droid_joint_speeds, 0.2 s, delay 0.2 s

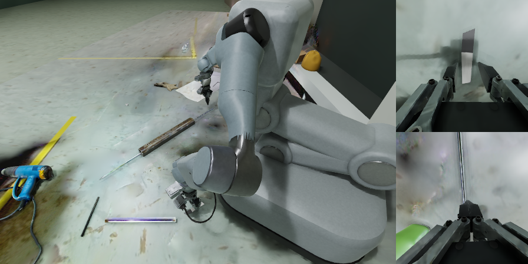R joints -1 50 -78 46 22 -11 -55, 447 -402 73, -15 3 -99, 97 -19 -16, 0. L joints 98 -37 -8 -97 -133 1 -42, 78 328 12, -5 -13 -99, 93 -36 0, 36. Camera -209 740 877, 42 -65 -63, -84 -55 0

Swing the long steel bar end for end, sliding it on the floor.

[0.00, 0.00, 0.00, 0.00, 0.00, 0.00, 0.00, 1.00, 0.12, 0.11, -0.07, -0.19, -0.09, -0.08, -0.04, 0.60]
